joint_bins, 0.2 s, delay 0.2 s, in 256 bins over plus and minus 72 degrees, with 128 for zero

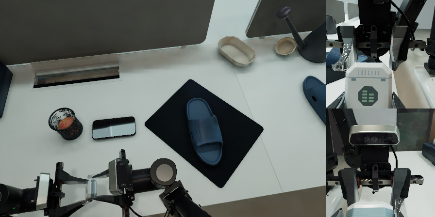R joints 30 93 32 65 -63 4, 235 2 198, -5 100 3, 100 5 -2, 44. L joints -25 94 23 74 62 -1, 233 27 171, 5 -100 1, -100 -5 1, 44. Camera 134 -162 759, 48 -5 -87, -10 -99 0

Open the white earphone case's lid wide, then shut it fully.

128 116 135 86 129 108 110 129 113 133 88 128 146 0
